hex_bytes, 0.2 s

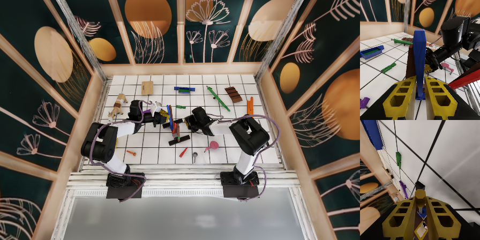R 31 905 520, -51 68 52, 27 70 -66, 16. L -81 806 503, 93 26 27, 34 -25 -91, 11. Camera 951, -1 86 51, 100 1 0

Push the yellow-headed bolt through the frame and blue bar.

802804802800802807FFF800800800800800800FFF
